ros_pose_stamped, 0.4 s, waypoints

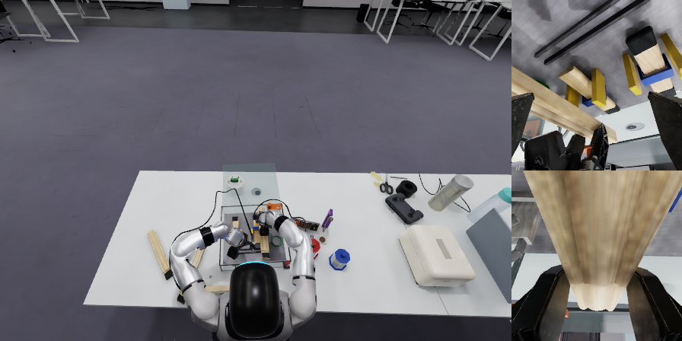R 406 -49 70, 45 2 -89, -4 100 0, 34. L 281 33 108, 29 -18 -94, 53 85 0, 80. Camera -108 13 1027, 65 -3 -76, -3 -100 2
right_pose: {position: {x: 0.4064, y: -0.0490, z: 0.0700}, orientation: {x: -0.020, y: 0.973, z: 0.007, w: 0.230}}
right_gripper: {position: 0.0339}
left_pose: {position: {x: 0.2811, y: 0.0325, z: 0.1076}, orientation: {x: 0.273, y: 0.946, z: -0.047, w: 0.166}}
left_gripper: {position: 0.0799}

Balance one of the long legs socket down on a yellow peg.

right_pose: {position: {x: 0.4058, y: -0.0495, z: 0.0589}, orientation: {x: -0.022, y: 0.973, z: 0.006, w: 0.230}}
right_gripper: {position: 0.0000}
left_pose: {position: {x: 0.2811, y: 0.0324, z: 0.1076}, orientation: {x: 0.273, y: 0.946, z: -0.048, w: 0.166}}
left_gripper: {position: 0.0796}
